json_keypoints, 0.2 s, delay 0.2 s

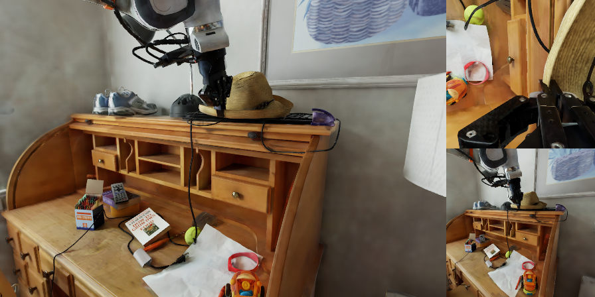R 714 -270 455, 41 9 -91, 91 6 41, 7. Camera 234 -659 470, 77 61 -19, 62 -78 1
{"arm": {"points": [665.4, -281.7, 563.8, 702.0, -271.3, 449.2, 726.5, -269.6, 460.3]}}

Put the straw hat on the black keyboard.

{"arm": {"points": [664.9, -282.2, 563.5, 686.9, -272.9, 442.3, 740.3, -269.4, 466.5]}}
